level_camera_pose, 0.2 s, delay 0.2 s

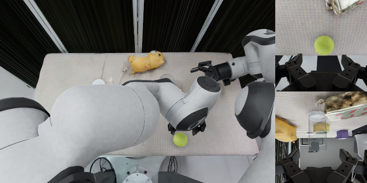R 282 698 355, -92 37 -13, 13 -3 -99, 85. L 209 728 103, 0 96 -29, 100 -1 -3, 85. Camera 848, 1 92 38, 100 -1 0
R571675339408537487513497401085 L552682276500596471600499497085

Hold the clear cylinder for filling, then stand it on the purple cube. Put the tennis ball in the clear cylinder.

R571677341406531488513500401085 L555686276500596471600500501085
